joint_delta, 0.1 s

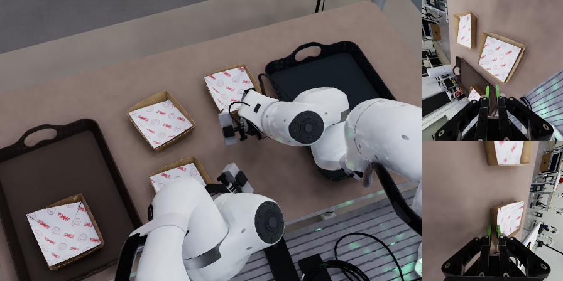R joints -68 -36 103 -141 -39 188 -2, 497 -61 24, 69 4 -72, 72 4 69, 17. L joints -26 -46 -43 -169 16 132 -9, 257 205 96, 55 32 -77, -65 -41 -64, 17. Camera -222 307 1134, 50 -19 -84, -34 -94 1

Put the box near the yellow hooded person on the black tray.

R500501500500500499500501 L456486484468524562526500
